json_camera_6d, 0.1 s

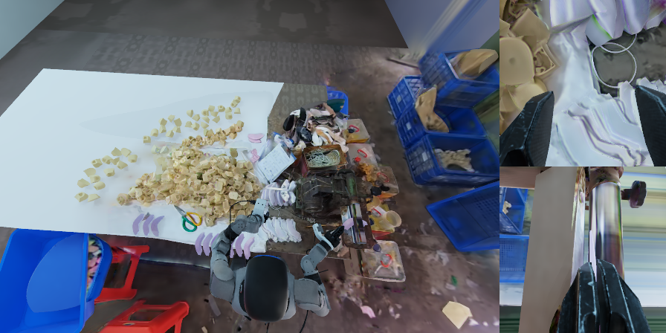R 412 273 863, 76 -59 26, -7 -48 -87, 1. L 64 230 986, 30 -11 95, 94 22 -27, 49. Camera 1109, 0 -46 -89
{"right": {"position": [0.412, 0.273, 0.863], "rotation": [-0.643, -0.647, 0.409, -0.073, -0.480, -0.874], "gripper": 0.001}, "left": {"position": [0.064, 0.230, 0.986], "rotation": [0.175, -0.970, -0.171, 0.938, 0.217, -0.271], "gripper": 0.049}}

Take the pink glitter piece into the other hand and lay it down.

{"right": {"position": [0.407, 0.274, 0.863], "rotation": [-0.655, -0.638, 0.405, -0.075, -0.478, -0.875], "gripper": 0.000}, "left": {"position": [0.064, 0.231, 0.986], "rotation": [0.176, -0.969, -0.173, 0.937, 0.218, -0.272], "gripper": 0.049}}
